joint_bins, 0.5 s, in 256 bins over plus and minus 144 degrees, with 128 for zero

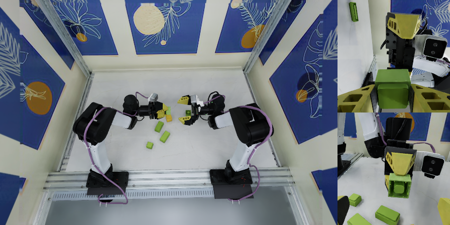R joints 15 106 36 72 -76 0, 299 -58 174, 0 100 1, 100 0 4, 91. L joints -22 112 43 68 69 -90, 308 6 159, -2 -100 -2, 2 -2 100, 31. Camera -113 -5 851, 51 0 -86, -2 -100 -1

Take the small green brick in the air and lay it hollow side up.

128 128 128 126 128 127 251 128 129 129 124 128 128 56
